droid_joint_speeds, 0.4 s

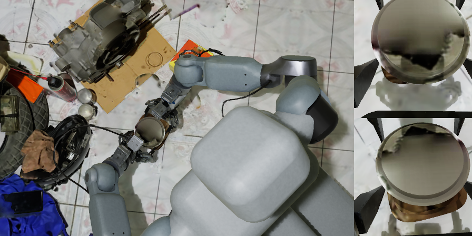R joints -50 63 -17 78 -13 -5 -56, 306 9 81, -8 64 -76, 99 13 0, 96. L joints 66 -55 3 -87 10 8 49, 297 72 81, 9 -64 -76, -99 -15 1, 99. Camera 78 116 1739, 12 -11 -99, -69 -72 0

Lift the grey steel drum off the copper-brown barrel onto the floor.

[-0.10, -0.07, 0.00, 0.12, 0.00, -0.02, 0.04, 0.16, 0.11, 0.04, 0.00, -0.11, 0.01, 0.02, -0.06, 0.13]
